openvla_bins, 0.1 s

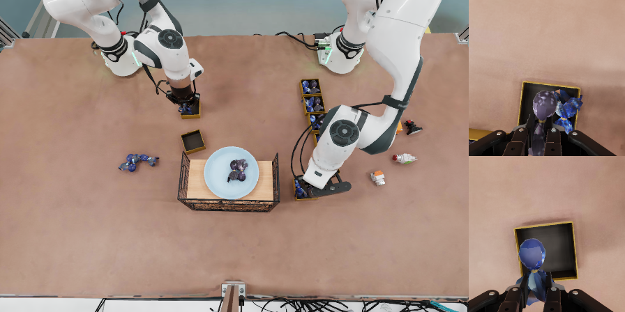R -208 -211 1003, -6 36 93, 100 9 2, 22. L 286 108 882, 4 48 88, -98 17 -5, 18. Camera 934, -2 -35 -94

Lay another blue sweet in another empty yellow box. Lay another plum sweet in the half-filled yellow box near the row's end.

129 127 129 129 126 124 0 128 128 128 128 128 128 1
